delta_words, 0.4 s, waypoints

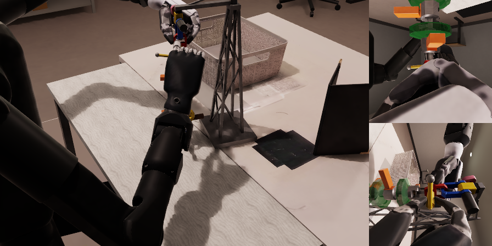R -18 402 854, 6 5 100, 7 -100 4, 12, tips 6 99 168, 9 136 177, -12 101 122, -23 102 121, -37 101 123. L -14 388 886, -12 26 -96, 99 -1 -13, 30, tips 29 107 163, 31 161 168, 30 111 106, 50 114 101, 65 118 97. Camera 683, -1 58 82, 100 1 0

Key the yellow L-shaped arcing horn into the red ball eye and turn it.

R right 2 away 4 tipleft 1 close 12t500500500m500500500 L right 2 away 4 tipaway 0 close 11t500500500m500500500
